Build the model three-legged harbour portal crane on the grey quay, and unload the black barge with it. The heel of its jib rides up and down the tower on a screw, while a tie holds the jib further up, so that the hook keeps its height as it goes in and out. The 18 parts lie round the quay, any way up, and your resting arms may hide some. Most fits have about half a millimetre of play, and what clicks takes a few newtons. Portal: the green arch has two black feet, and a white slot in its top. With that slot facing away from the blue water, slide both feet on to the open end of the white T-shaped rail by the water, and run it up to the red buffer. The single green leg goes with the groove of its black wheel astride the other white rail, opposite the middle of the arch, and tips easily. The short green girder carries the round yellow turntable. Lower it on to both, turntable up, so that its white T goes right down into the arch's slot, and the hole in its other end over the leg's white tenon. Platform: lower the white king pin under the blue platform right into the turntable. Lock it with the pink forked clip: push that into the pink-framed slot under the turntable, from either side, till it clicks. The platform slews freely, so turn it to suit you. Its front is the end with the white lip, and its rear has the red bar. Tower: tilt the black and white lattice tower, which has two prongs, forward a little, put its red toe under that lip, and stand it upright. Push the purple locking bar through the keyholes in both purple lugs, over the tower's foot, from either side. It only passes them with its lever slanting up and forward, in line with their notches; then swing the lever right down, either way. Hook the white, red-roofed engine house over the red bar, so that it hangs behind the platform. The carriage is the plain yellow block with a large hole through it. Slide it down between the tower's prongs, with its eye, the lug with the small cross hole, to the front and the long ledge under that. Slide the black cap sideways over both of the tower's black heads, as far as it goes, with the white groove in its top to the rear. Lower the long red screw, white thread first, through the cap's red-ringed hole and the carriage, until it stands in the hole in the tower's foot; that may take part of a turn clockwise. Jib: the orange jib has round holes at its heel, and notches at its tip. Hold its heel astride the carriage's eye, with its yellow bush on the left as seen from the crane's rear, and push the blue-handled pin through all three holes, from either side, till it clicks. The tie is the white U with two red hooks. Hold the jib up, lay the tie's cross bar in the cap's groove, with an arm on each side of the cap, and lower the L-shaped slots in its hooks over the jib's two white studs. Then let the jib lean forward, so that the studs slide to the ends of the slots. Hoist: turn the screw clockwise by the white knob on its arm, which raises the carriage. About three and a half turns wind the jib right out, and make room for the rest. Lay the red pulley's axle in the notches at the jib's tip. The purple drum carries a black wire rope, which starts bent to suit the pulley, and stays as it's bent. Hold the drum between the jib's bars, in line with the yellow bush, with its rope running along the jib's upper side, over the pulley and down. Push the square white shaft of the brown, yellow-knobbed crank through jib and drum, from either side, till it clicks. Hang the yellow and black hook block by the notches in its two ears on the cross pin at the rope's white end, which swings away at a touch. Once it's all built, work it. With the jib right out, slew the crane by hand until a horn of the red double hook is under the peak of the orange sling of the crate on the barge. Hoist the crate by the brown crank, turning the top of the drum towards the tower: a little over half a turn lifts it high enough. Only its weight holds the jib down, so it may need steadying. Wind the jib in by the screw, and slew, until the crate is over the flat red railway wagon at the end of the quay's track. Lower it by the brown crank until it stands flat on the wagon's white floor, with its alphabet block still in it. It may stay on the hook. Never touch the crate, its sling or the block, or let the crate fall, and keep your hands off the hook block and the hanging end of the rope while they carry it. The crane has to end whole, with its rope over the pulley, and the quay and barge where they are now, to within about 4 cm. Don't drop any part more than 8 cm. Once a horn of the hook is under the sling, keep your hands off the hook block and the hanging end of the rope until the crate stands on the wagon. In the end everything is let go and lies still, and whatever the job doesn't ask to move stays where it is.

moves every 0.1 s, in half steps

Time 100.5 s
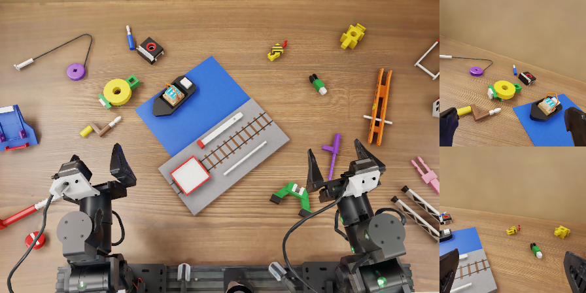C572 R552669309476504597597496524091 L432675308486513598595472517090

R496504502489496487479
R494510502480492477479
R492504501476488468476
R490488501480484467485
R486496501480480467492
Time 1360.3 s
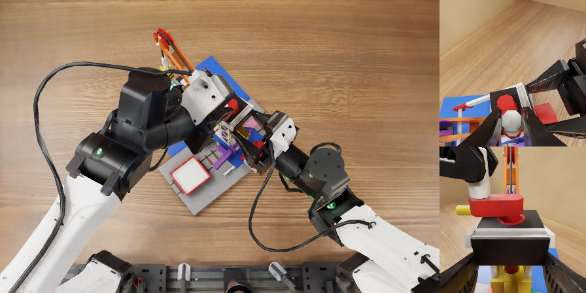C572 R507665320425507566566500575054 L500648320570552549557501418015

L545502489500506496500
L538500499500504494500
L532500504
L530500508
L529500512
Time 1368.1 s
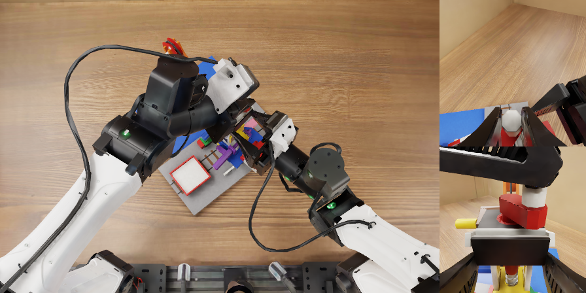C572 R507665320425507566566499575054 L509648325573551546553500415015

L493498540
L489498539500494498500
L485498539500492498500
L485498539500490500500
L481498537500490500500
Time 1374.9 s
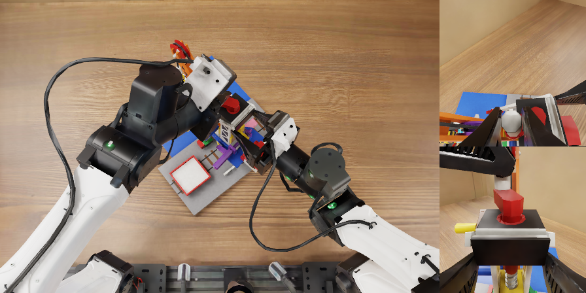C572 R508665321426507567567500574054 L498648329558553562570505429016

R496500498 L507500492
R496500498 L507500492
R496500498 L505500492
R496500498 L504500494
R498500498 L502500496500508500500
R500500500 L500500496500512498500
L500500496498516498500
L504500494498520498500
L504498494498522496500
L506498494498522496500
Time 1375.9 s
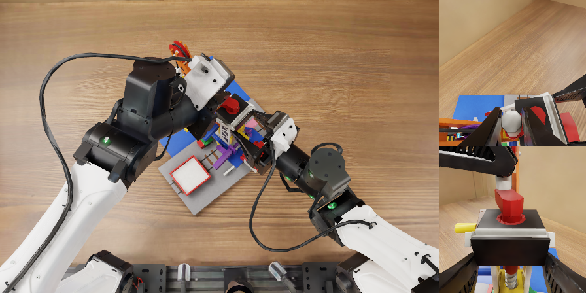C572 R508665320425507566566499575054 L498648329563552557565504424016

L507498492496522496500
L507498492496522496500
L505498492496522494500
R502500502 L505498492496524494500
L505498492496518494500
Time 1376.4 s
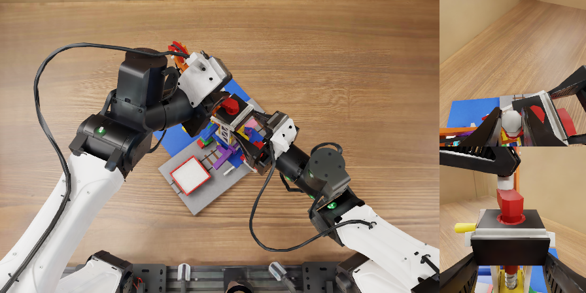C572 R507665320425507566566499575054 L498648329569552550557502418015

L507498492496514496500
L505498492496508496500
L505498492496508496500
L502498494496506496500
L502498494496506496500
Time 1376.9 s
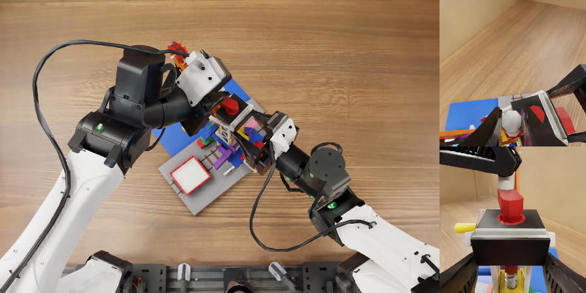C572 R507665320425507566566499575054 L498648329571552548555502417015

L505498492498506496500
L504498494
L502498494
L502498496
L502498496
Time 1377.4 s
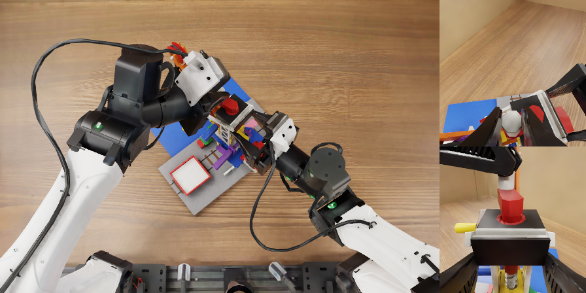C572 R507665320425507565566499576054 L498648328572552547554501416015

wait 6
L503500492
L505500488
L503500480
L500500474
L501502464
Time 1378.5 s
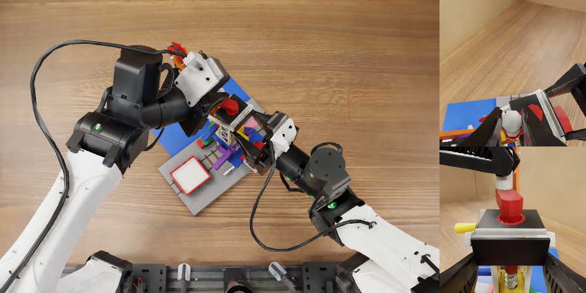C572 R507665320425507565565499576054 L497648328572552547554501416015

L503502458
L509502459
L513502461
L514502467
L514502473
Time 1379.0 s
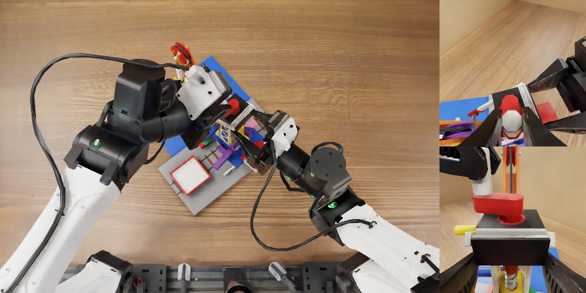C572 R508665320425507566566500575054 L499648322573551545552500415015

L511502481
L505502486
L501502492504492500500
L496502496504492502500
R504498502 L494502498504492502500
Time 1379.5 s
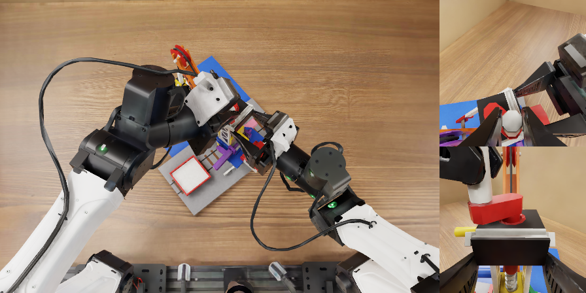C572 R507665320424507565565499576054 L502648319574551543551499414015

R504498502 L492502499504492502500
R504498502 L492502499504492502500
L492502499504492502500
L490502499504494502500
L492502499504494502500
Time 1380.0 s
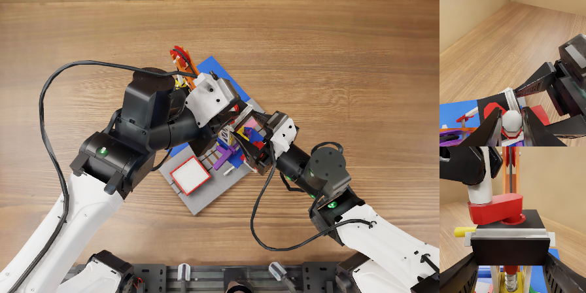C572 R507665320424507565565499576054 L502648319574551545552499415015

L494502500
L494502502
L496502502
L496500502
L496502502
L496502504
L496502504
L498500504
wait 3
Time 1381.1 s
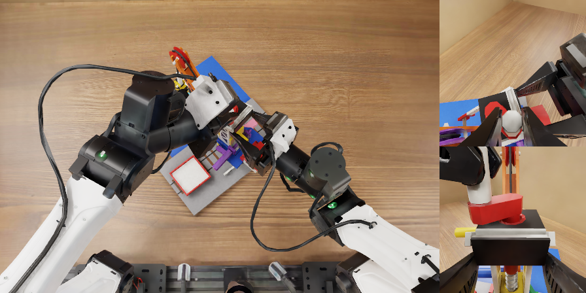C572 R507665320424507565565499576054 L502648319573550546553500416015

L504500498
L511500493502498498500
L518498495
L525500494
L532500496
L536498501
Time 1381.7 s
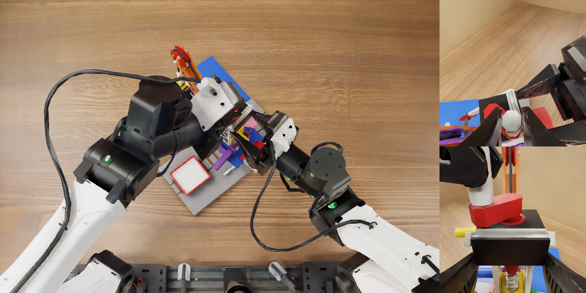C572 R507665320424507565565500576054 L503648319570550550557502418015

L540498507496506496500
L541498513496506496500
L537496521496506498500
L530496526496504498500
L524496526
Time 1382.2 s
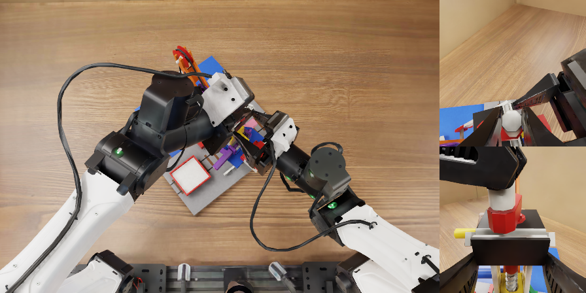C572 R508665320425507565566500575054 L507648321572550549555502417015

L520496525
L516496529
L514496529
L512496527
L506496526
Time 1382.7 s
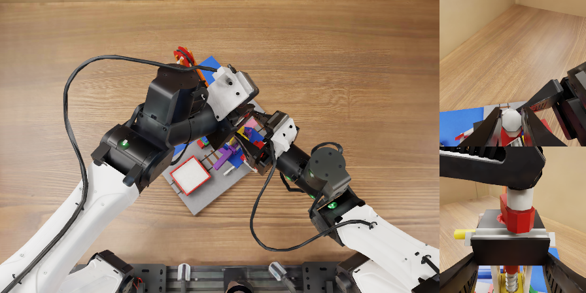C572 R508665320425507566566500575054 L509648323572550548554501416015

L506496523
L505496520
L505496520
L505496520
L505496520
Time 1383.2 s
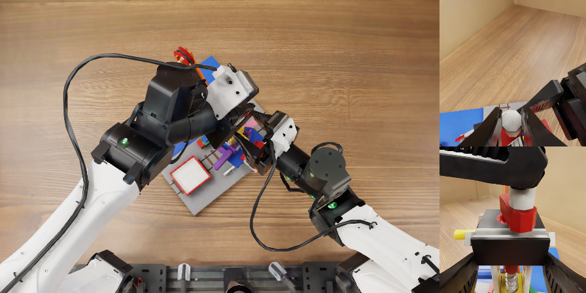C572 R508665320425507565566500575054 L509648323573550547554501416015

L505496520
L503498516
L501498510
L502496504
hold
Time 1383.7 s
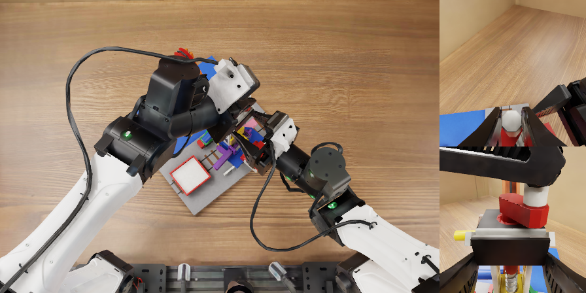C572 R507665320425507565566499576054 L509648326573550547554501416015

hold
hold
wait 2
L502498500
L504500502498498502500
L501500510
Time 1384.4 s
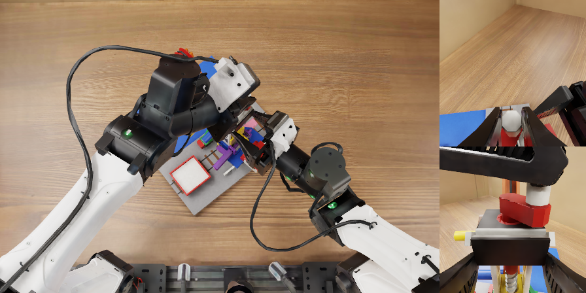C572 R507665320425507565566499576054 L509648326572550548555501416015

L499498516498502500500
L493498520
L487498519
L485498509500506500500
L486498503502508500500
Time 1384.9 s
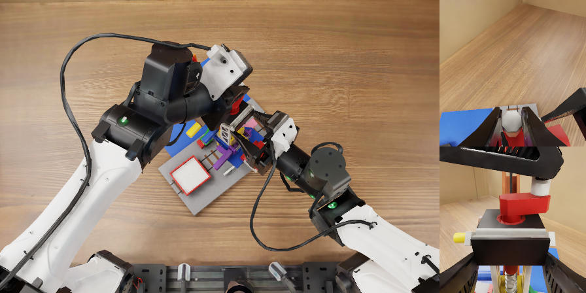C572 R508665320425507566566499575054 L506648331571551549557500418015

L490498499502508500500
L488498497502508500500
L488498495502506500500
L486498493502506500500
L488498493
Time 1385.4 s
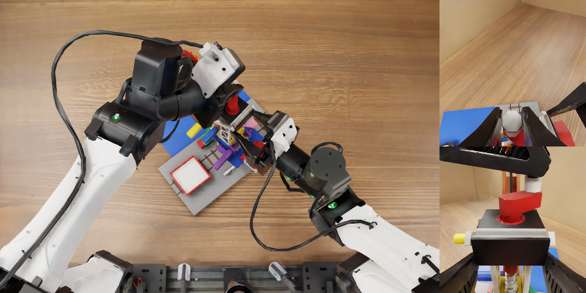C572 R508665320425507566566499575054 L504648332572551547555499417015

L489500491
L487498489
L489500489
L491500489
L491500489
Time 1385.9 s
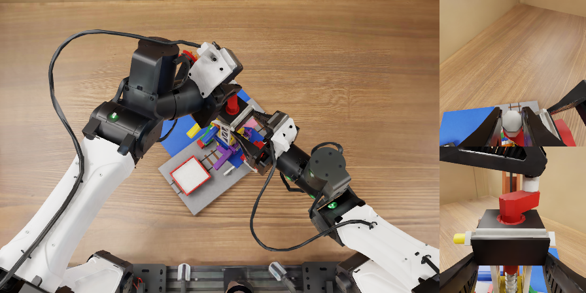C572 R508665320425507566566499575054 L503648332573551547554499416015

L491500489
L491500489
L495500490
L497500492
L499500492
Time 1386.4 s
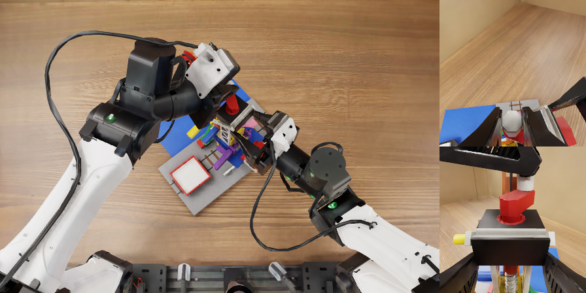C572 R508665320425507566566499575054 L502648332572551547555500416015

L501500492
L502500494
L504500494
L504500496
L504500496
L504500496
L504500496
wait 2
L502500496
L504500494500504500500
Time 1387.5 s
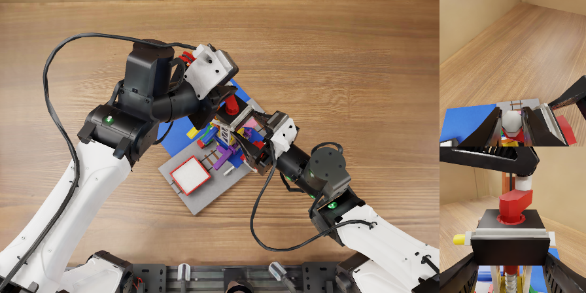C572 R507665320425507565565499576054 L501648331572551548555500417015

L504500494500504500514
L506500494500504500511
L504504498500502500505
L504518506
L504526506494498506500
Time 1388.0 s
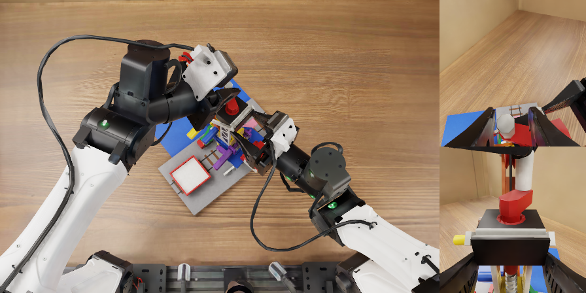C572 R507665320424507565565499576054 L502645330574547548553502415027

L502528506492498505500
L502526506494498506500
L502526506494498506500
L502524506494498506500
L500520506494498504500
L498510504
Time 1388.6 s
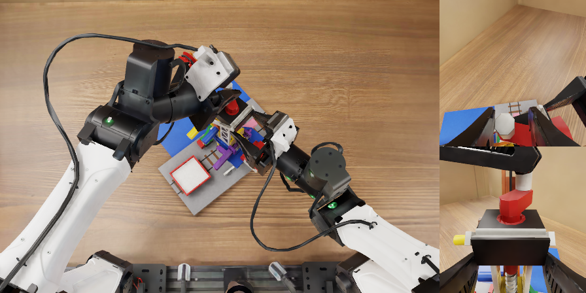C572 R507665320424507565565499576054 L502648330573550546553500415027

L498502502
hold
hold
L490494495
L481488489
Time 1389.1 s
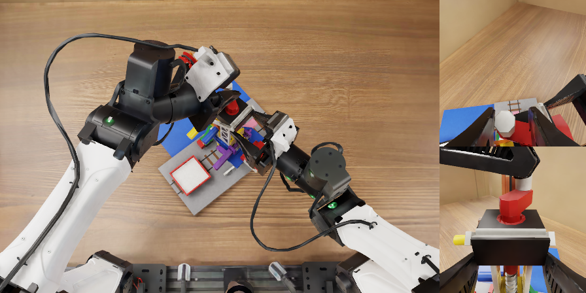C572 R507665320424507565565499576054 L502649330572551546554500416027

L463472479
L452456469
L434448467510512501500
L426448471514522503500
L445448484518524501500
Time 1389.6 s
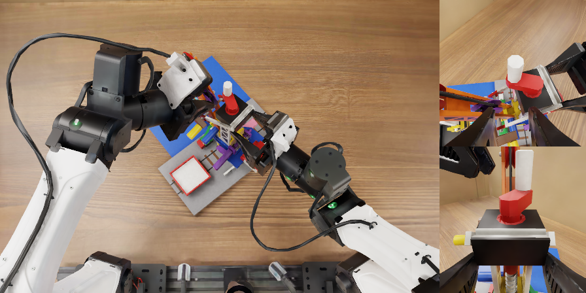C572 R507665320424507565565499576054 L488649325570559541553496415027

L451458490520528499513
L445478490516530501513
L440494498512530501507
L438492500514530495519
L438484498517528489518
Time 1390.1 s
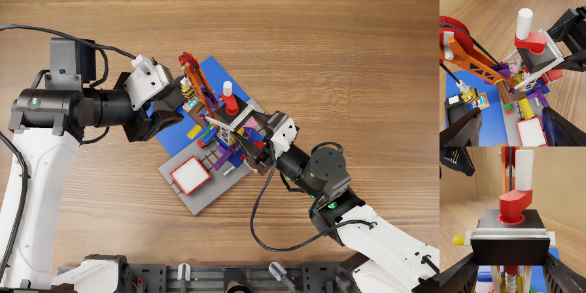C572 R507665320424507565565499576054 L474652322572562530543493410054

L440478500521526487508
L464470503525522488500
L471466508527516486500
L474462504525512484500
L470462506521508481500
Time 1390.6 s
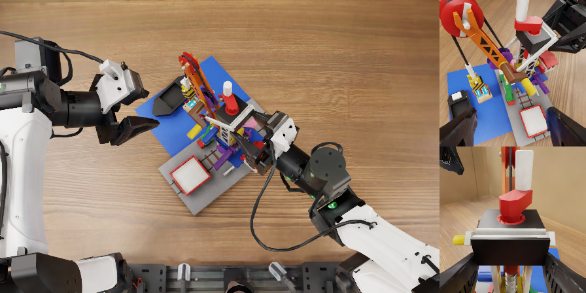C572 R507665320424507565565499576054 L464651321578557526535494407057

L474466506519506483500
L479468509519504485500
L483468509519504485500
L483468507517502487500
L483470509515502487500
